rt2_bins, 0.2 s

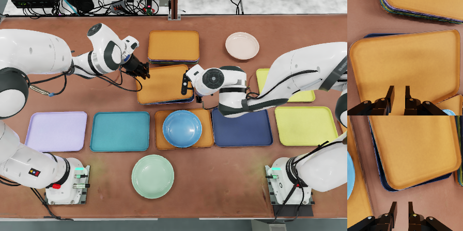R 387 -104 114, 36 5 -93, 93 -11 35, 22. L 467 157 123, 0 -43 -90, 2 -90 43, 21. Camera -102 10 1043, 36 1 -93, 0 -100 -1

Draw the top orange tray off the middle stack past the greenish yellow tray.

0 114 164 122 119 118 148 192 128 128 128 128 128 128 193
